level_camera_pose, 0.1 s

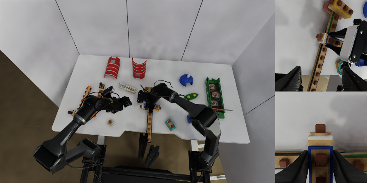R 65 929 423, -24 97 2, 11 1 99, 31. L -59 797 366, 54 79 30, 78 -60 19, 54. Camera 993, 1 87 49, 100 -1 0
R516732356476597502511501599031 L485699341554579530578440519054

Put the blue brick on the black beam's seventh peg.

R516732355475597504510499599000 L486701337555574539583456466055
